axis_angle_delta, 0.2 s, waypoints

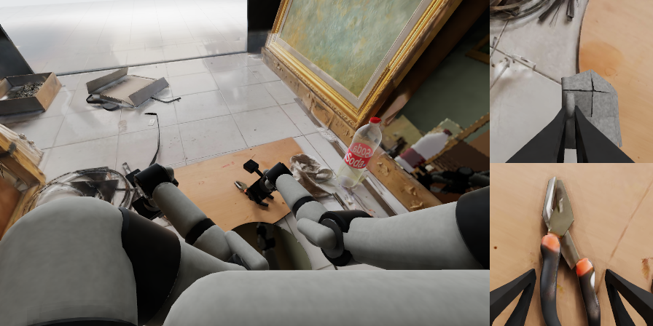R 583 11 29, 31 32 -89, 71 -70 0, 75. L 440 338 134, 29 30 -91, 73 -69 1, 9. Base. Camera 64 61 731, 69 0 -72, 0 -100 0

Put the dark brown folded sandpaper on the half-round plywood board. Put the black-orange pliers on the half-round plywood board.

right position: 0.1 0.0 0.1; rotation: -0.22 -0.98 -0.03 0.3; gripper: 7.6
left position: 0.0 0.0 0.0; rotation: -0.56 0.80 -0.21 0.1; gripper: 0.0
